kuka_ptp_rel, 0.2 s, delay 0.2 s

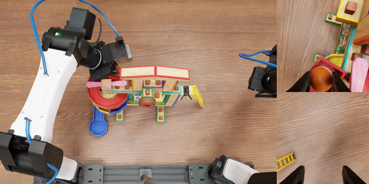R joints -20 78 74 -69 -1 -3, 275 -350 226, 30 -10 -95, -29 -96 0, 44. L joints -13 95 91 -73 27 60, 319 101 239, 10 -49 -87, -97 -23 2, 25. Camera 26 42 910, 31 -2 -95, -1 -100 2

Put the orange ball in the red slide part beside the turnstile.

R: GRIP(44.6)
L: PTP_REL {A1 -0.09, A2 -0.15, A3 -0.71, A4 0.62, A5 -0.02, A6 -0.11}
L: GRIP(0.0)
